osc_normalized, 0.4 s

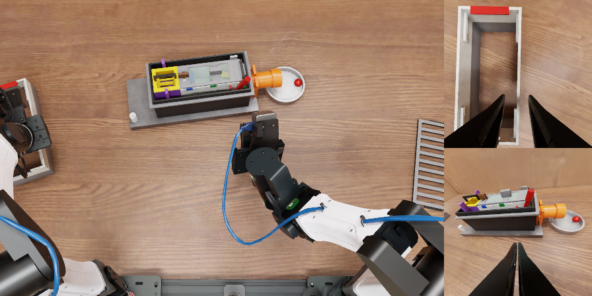R 331 -19 99, 86 30 -42, 25 -95 -17, 3. L 326 436 73, 40 15 -90, 34 -94 0, 37. Camera 28 35 895, 31 -1 -95, 0 -100 1

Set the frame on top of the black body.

[0.000, 0.000, 0.000, 0.000, 0.000, 0.000, 0.92, 0.028, 0.009, -0.066, 0.007, -0.006, -0.001, 0.20]
